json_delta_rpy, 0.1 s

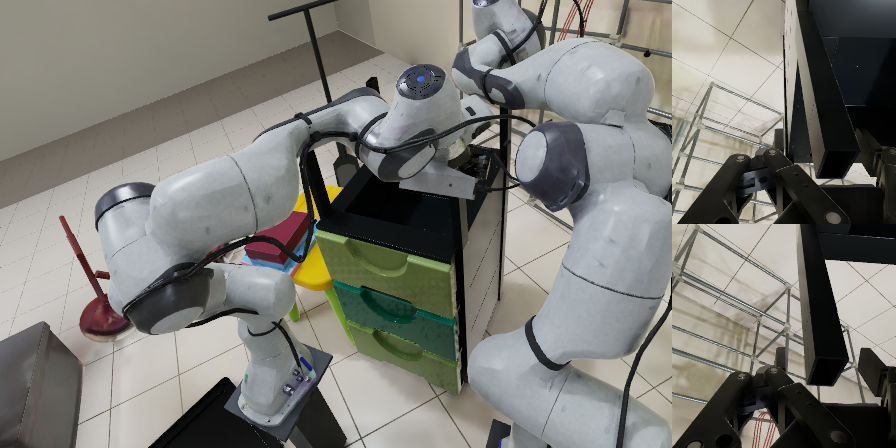R 772 -66 905, 51 -2 -86, 0 100 -3, 63. L 388 -55 900, 48 0 -88, 2 100 1, 61. Camera -301 -276 1455, 57 50 -65, 47 -85 -23

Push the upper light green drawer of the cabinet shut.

{"right": {"position": {"x": -0.5, "y": -0.3, "z": -0.1}, "grip": 0.70}, "left": {"position": {"x": -0.4, "y": -0.2, "z": 0.5}, "grip": 0.70}}
